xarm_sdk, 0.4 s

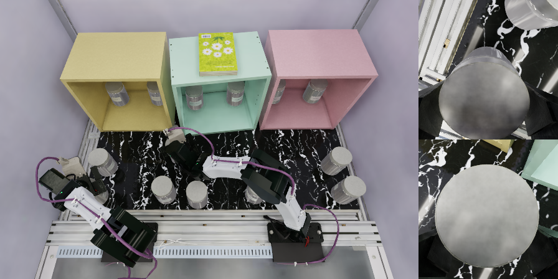R 316 146 61, 74 42 -53, 50 -87 1, 81. L 137 464 72, 51 25 -82, 43 -90 0, 86. Camera -144 4 974, 49 1 -87, 0 -100 -1
right.set_servo_cartesian([316.4, 145.9, 60.8, 179.0, -58.1, 30.7])
right.set_gripper_position(792)
left.set_servo_cartesian([137.0, 464.5, 71.8, -179.8, -34.6, 25.4])
left.set_gripper_position(846)

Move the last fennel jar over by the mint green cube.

right.set_servo_cartesian([316.4, 146.0, 61.0, 179.0, -58.1, 30.7])
right.set_gripper_position(850)
left.set_servo_cartesian([137.0, 464.5, 71.8, -179.6, -34.8, 25.4])
left.set_gripper_position(484)
